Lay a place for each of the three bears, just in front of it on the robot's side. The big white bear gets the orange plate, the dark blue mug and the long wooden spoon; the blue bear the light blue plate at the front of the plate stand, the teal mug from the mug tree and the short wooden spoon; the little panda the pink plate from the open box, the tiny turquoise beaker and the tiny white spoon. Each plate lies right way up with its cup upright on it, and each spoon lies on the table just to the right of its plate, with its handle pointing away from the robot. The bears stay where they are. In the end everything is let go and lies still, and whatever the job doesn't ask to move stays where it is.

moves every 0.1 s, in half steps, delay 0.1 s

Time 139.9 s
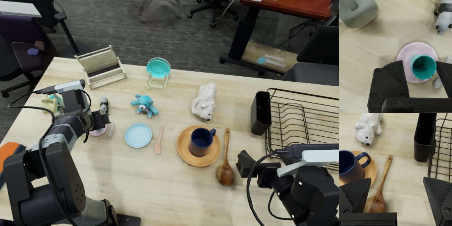C559 R571640305497550587600499504092 L425681348487588546596500527055

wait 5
L511480474494500497500
L519462447487500496500
L531440427483506490500
L538422420482510488500
L508418436474516471500
L479420448468524456500
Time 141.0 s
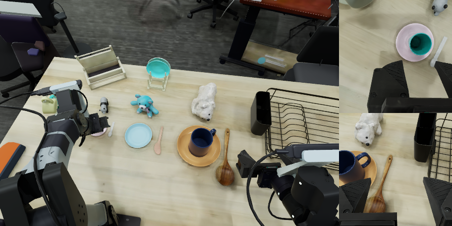C559 R571640305497550587600499504092 L428673339491591540597498526056

L413436471485534464500
L382462477503546473500
L375486468518548485500
L370488475531544494500
L374480491543528490495
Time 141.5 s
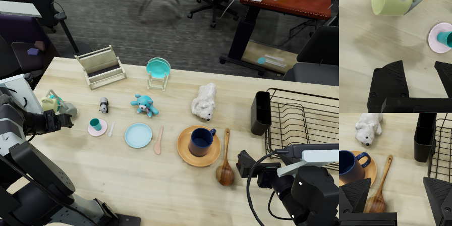C559 R571640305497550587600499504092 L399662334507591540597485518056

L375474502550514481495
L381474544561498458494
L387476578572488436494
L425498619586504432494
L462514642594520435494
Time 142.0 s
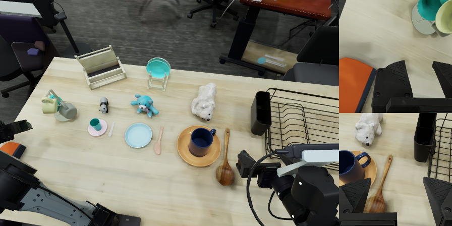C559 R571640305497550587600499504092 L367662336517572567593466514047

L513532631589534456494
L540536620584540479494
L557524591557534490494
L550512576534528496494
L531494548520518497494
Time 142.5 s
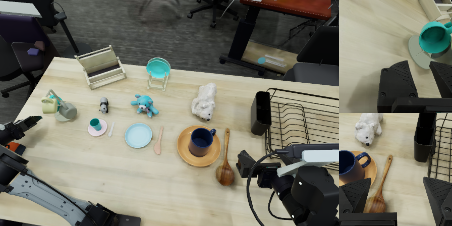C559 R571640305497550587600499504092 L367677355541536584582445483036

L516484528516510498494
L516486512511506492494
L515492506509504491494
L515494506507504491494
L513494504507504491494
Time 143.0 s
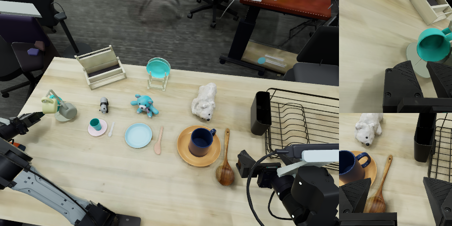C559 R571640305497550587600499504092 L368676360544534583582448477027

L513496504505502491495
L509500505503502494500
L506502503
L504504499
L502504500
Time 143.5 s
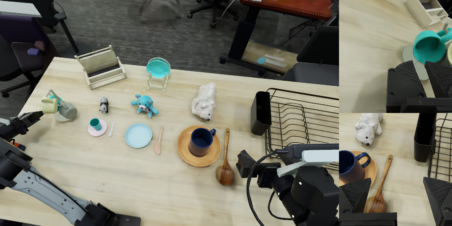C559 R571640305497550587600499504092 L369675360546529584580447474020

hold
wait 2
L504508514502502498500
L507518525504506497500
L511522537505508495500
L515524540505508495500
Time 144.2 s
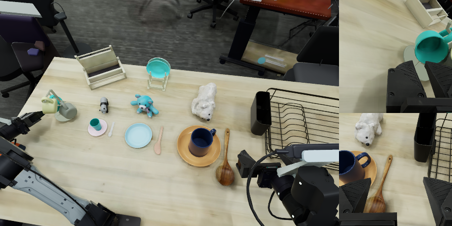C559 R571640305497550587600499504092 L370677362548528583579446473020

L521512538503506496500
L519500536504506497500
L517494534504504497500
L516496532504504497500
L511500521
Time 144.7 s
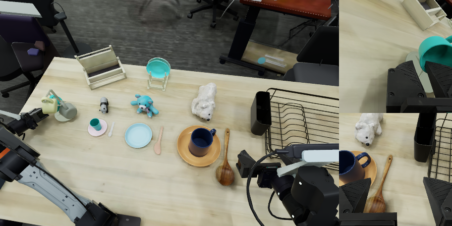C559 R571640305497550587600499504092 L374679369553525581577445467020

L506502511
L501504504
L498504500
L498506498
L500506498
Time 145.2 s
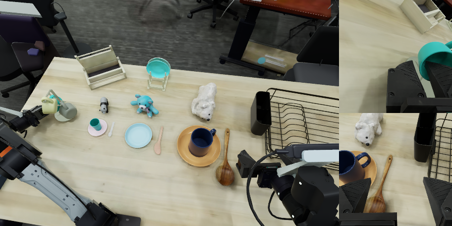C559 R571640305497550587600499504092 L375679371553524581577445466020

L500506498
L502506500
L500504498
hold
hold
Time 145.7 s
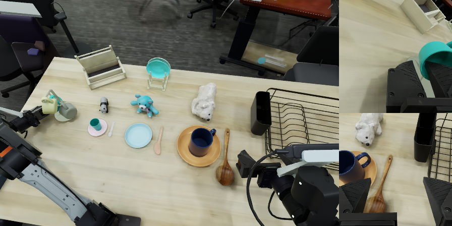C559 R571640305497550587600499504092 L375679371553524581576444466020

hold
L502500500500500500494
L500500500500500500494
L502500500500500500490
L500498500500500500492
L500498500500500500494
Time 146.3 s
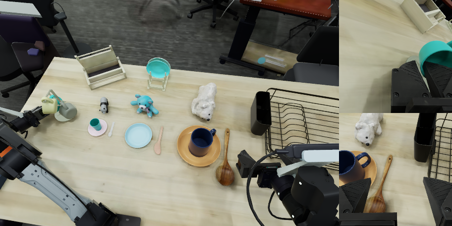C559 R571640305497550587600499504092 L375680371553524581576444466008

L500500500498500502495
L500500500498500502495
hold
L498500500498500500504
hold
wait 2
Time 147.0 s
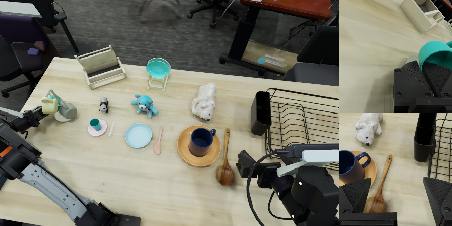C559 R571640305497550587600499504092 L376680371554523581575443467005

L496500503
hold
hold
hold
hold
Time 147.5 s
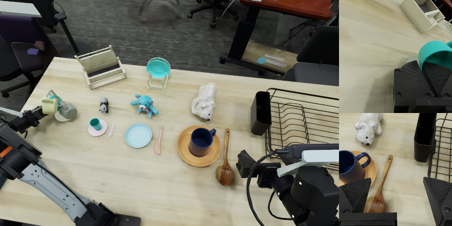C559 R571640305497550587600499504093 L375679371554524581575443467005

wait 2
L483486512520500526500
L467470525537500548500
L462460529546500560500
L459452528545498569500
L459444528546496571500
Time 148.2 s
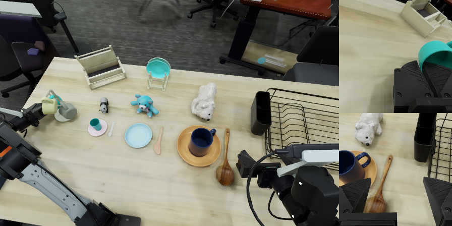C559 R571640305497550587600499504093 L373678373552518584582460458005

L461438525546494571500
L465434523546494571500
L467432523545494569500
L472442518538494558500
L480454513530492546500
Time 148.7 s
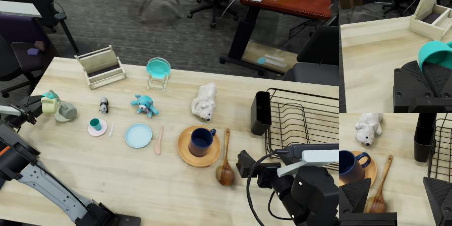C559 R571640305497550587600499504093 L369672377547512588588502453005

L483464508520492532500
L487470506511492523500
L487474506506492517500
L491478505504492512500
L490480503504492512500
